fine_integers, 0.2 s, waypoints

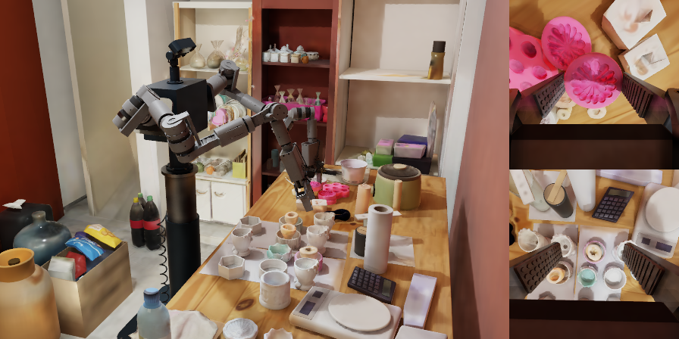R 630 -379 228, 39 6 -92, 15 -99 0, 79. L 516 159 72, 7 -4 -100, -46 -89 1, 72. Camera 932 -1741 851, -32 88 -34, 94 34 0
62992,-37906,22812,-30373,-2232,-6257,7912,51579,15929,7167,30246,-7317,1208,7195

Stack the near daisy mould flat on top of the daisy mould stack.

62934,-37709,22418,-30481,-2284,-6109,8060,55832,18688,7284,30687,-5742,1341,5306
